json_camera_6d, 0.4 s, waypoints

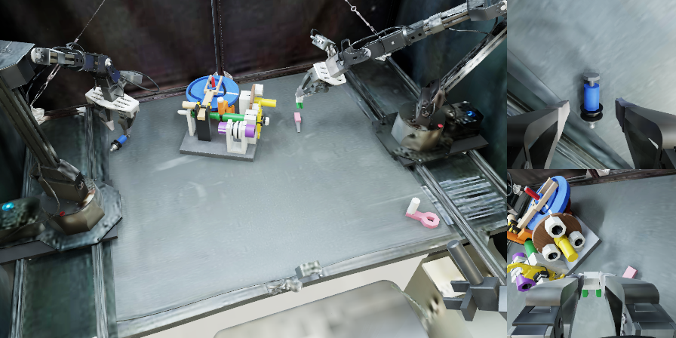R 136 -214 1193, -71 35 61, 63 -8 78, 17. L -383 -113 1195, 1 66 75, 90 33 -30, 44. Camera 864, 0 -67 -74
{"right": {"position": [0.136, -0.214, 1.193], "rotation": [-0.322, -0.933, 0.163, 0.626, -0.080, 0.776], "gripper": 0.017}, "left": {"position": [-0.383, -0.113, 1.195], "rotation": [0.441, -0.673, 0.594, 0.898, 0.326, -0.297], "gripper": 0.044}}

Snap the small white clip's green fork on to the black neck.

{"right": {"position": [0.106, -0.190, 1.151], "rotation": [-0.371, -0.866, -0.334, 0.328, -0.459, 0.826], "gripper": 0.000}, "left": {"position": [-0.383, -0.113, 1.195], "rotation": [0.441, -0.673, 0.594, 0.897, 0.327, -0.296], "gripper": 0.045}}
